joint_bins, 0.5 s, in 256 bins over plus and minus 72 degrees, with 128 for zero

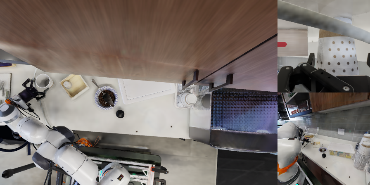R joints 53 71 20 -62 -85 85 135, 500 520 63, 74 -57 -37, 61 79 2, 88. Camera 350 -92 1560, 11 1 -99, 13 -99 1

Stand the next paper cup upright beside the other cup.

128 104 130 106 134 122 125 255
